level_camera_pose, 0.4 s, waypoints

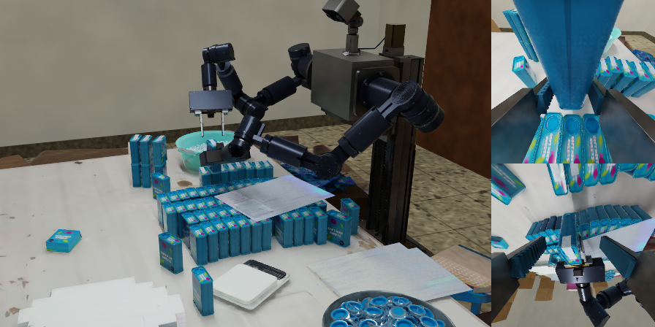R -123 599 1976, 7 87 -50, 99 0 14, 69. L -109 682 1887, -31 47 83, 94 0 35, 34. Camera 864, 0 34 94, 100 0 0
R469650744507587450599500514069 L473671722469547583594500535034

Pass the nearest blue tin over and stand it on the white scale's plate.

L463660699443527577580497560018
